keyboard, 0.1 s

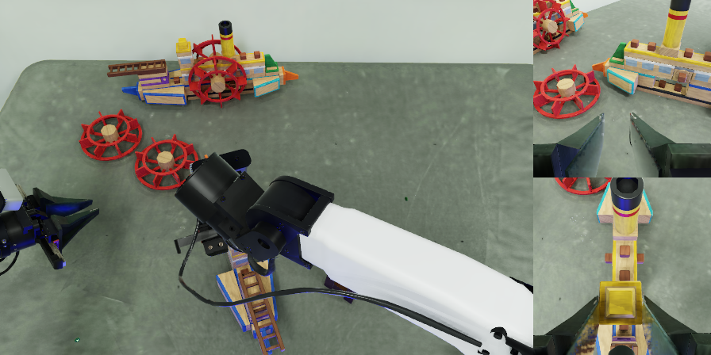R -45 529 298, -19 84 50, 94 2 34, 31. L -278 560 341, 71 40 59, 64 0 -77, 19. Camera 708, 0 81 58, 100 0 0

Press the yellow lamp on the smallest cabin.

R> f4 x31 L> x1
